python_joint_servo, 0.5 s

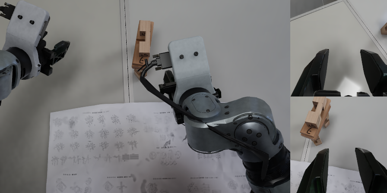R joints -60 -24 14 -9 100 73 -72, 350 -48 138, 70 19 -69, 29 -96 2, 32. L joints -55 58 -20 4 -65 58 4, 399 180 117, 72 -26 -64, -35 -94 0, 42. Camera 117 -12 708, 31 3 -95, 10 -99 0
right.servo_j([-1.052, -0.413, 0.238, -0.154, 1.747, 1.277, -1.251])
right.gripper.move(0.032)
left.servo_j([-0.961, 1.004, -0.344, 0.072, -1.143, 1.020, 0.064])
left.gripper.move(0.042)

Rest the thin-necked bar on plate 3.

right.servo_j([-0.998, -0.490, 0.186, -0.221, 1.793, 1.344, -1.164])
right.gripper.move(0.033)
